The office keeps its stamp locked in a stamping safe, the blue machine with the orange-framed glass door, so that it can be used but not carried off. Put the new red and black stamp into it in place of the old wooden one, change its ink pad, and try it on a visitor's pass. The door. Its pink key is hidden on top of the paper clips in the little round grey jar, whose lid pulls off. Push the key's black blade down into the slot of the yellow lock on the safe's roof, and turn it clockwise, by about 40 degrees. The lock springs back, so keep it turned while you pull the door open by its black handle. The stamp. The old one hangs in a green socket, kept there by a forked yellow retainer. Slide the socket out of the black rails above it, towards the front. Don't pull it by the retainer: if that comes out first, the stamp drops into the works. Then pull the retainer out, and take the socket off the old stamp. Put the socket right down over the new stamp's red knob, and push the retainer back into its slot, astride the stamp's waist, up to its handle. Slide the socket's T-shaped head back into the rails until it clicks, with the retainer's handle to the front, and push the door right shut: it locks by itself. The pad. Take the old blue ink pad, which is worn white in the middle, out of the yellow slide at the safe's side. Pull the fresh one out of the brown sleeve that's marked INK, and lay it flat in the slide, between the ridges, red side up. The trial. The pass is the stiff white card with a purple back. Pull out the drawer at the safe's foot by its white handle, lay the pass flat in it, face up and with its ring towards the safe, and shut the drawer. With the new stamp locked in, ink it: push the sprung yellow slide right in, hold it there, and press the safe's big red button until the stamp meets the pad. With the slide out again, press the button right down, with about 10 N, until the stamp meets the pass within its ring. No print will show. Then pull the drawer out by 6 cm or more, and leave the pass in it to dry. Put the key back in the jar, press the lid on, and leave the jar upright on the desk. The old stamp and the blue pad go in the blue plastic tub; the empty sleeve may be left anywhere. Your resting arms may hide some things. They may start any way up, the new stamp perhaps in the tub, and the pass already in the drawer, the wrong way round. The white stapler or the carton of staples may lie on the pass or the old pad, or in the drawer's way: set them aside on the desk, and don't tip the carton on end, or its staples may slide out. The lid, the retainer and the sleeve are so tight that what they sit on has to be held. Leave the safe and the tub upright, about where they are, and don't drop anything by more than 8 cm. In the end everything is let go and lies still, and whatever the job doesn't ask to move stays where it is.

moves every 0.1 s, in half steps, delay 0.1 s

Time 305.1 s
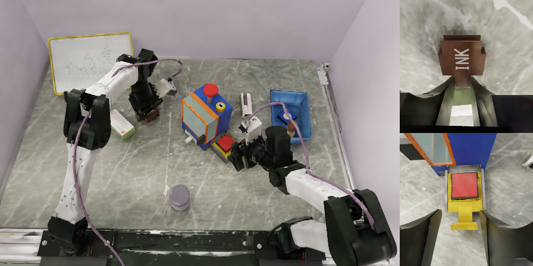C559 R537718368444550566577503564063 L457731407512599506551499414024

R489450529520496507500
R492458524517498506500
R495474515511498503500
R498488507506500503500
